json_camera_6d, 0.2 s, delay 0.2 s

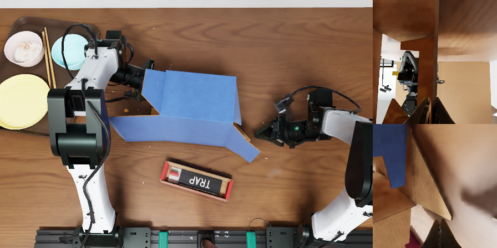R 209 32 913, -77 11 63, 62 33 71, 0. L -39 -97 874, 87 23 43, 10 -95 30, 3. Camera 908, -1 -33 -94
{"right": {"position": [0.209, 0.032, 0.913], "rotation": [0.132, -0.938, 0.320, 0.624, 0.330, 0.708], "gripper": 0.000}, "left": {"position": [-0.039, -0.097, 0.874], "rotation": [-0.482, 0.223, 0.847, 0.097, -0.948, 0.305], "gripper": 0.003}}

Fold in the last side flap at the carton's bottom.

{"right": {"position": [0.209, 0.039, 0.920], "rotation": [0.152, -0.924, 0.350, 0.644, 0.362, 0.675], "gripper": 0.000}, "left": {"position": [-0.047, -0.084, 0.899], "rotation": [-0.569, 0.219, 0.793, 0.114, -0.933, 0.340], "gripper": 0.000}}
